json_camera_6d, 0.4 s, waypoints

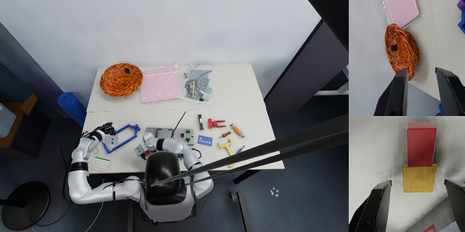R -130 199 1068, 1 50 87, -56 -71 42, 49. L -315 50 908, 28 -41 87, -17 87 46, 24. Camera 1046, -2 -49 -87
{"right": {"position": [-0.130, 0.199, 1.068], "rotation": [-0.826, 0.493, -0.274, -0.564, -0.711, 0.420], "gripper": 0.049}, "left": {"position": [-0.315, 0.050, 0.908], "rotation": [0.945, 0.278, -0.175, -0.170, 0.870, 0.463], "gripper": 0.024}}

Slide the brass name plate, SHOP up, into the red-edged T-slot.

{"right": {"position": [-0.129, 0.202, 1.072], "rotation": [-0.826, 0.490, -0.279, -0.564, -0.710, 0.421], "gripper": 0.013}, "left": {"position": [-0.315, 0.050, 0.908], "rotation": [0.944, 0.279, -0.176, -0.171, 0.870, 0.463], "gripper": 0.024}}
